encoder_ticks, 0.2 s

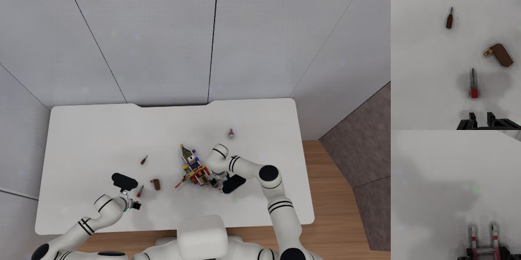R joints 75 110 25 43 85 -69 23, 303 -92 18, -11 -7 -99, -53 85 -1, 43. L joints -7 -79 -55 -115 -41 72 -204, 224 278 53, 16 -5 -99, -39 -92 -2, 22. Camera 68 22 1350, 34 -1 -94, -3 -100 0
2905,3301,2332,2538,3010,1264,2306,43,1970,1149,1427,745,1579,2864,-271,22

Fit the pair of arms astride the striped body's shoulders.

2902,3300,2330,2539,3009,1265,2303,45,1970,1149,1427,745,1579,2864,-271,22
